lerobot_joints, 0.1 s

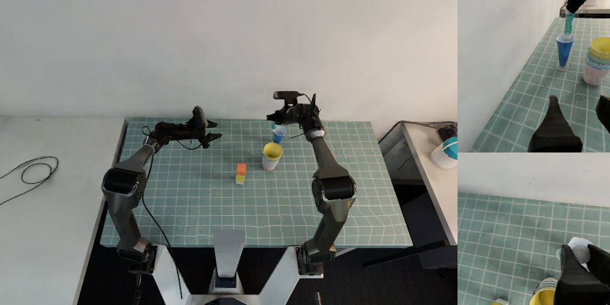R joints 7 105 -97 10 51 -5, 485 -202 220, 53 20 -83, 17 -98 -12, 18. L joints -12 108 -78 -79 48 111, 438 42 198, 35 -82 -45, -93 -34 -10, 45. Camera -143 -9 1022, 51 0 -86, 1 -100 0
{"right_j1.pos": 7.5, "right_j2.pos": 104.8, "right_j3.pos": -97.0, "right_j4.pos": 10.4, "right_j5.pos": 51.4, "right_j6.pos": -4.9, "right_grip.pos": 18, "left_j1.pos": -11.5, "left_j2.pos": 107.9, "left_j3.pos": -77.7, "left_j4.pos": -79.3, "left_j5.pos": 47.9, "left_j6.pos": 110.5, "left_grip.pos": 45}

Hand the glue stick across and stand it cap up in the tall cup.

{"right_j1.pos": 7.8, "right_j2.pos": 103.0, "right_j3.pos": -95.0, "right_j4.pos": 5.6, "right_j5.pos": 49.5, "right_j6.pos": -3.2, "right_grip.pos": 5, "left_j1.pos": -10.8, "left_j2.pos": 107.4, "left_j3.pos": -76.6, "left_j4.pos": -78.6, "left_j5.pos": 48.6, "left_j6.pos": 110.7, "left_grip.pos": 45}
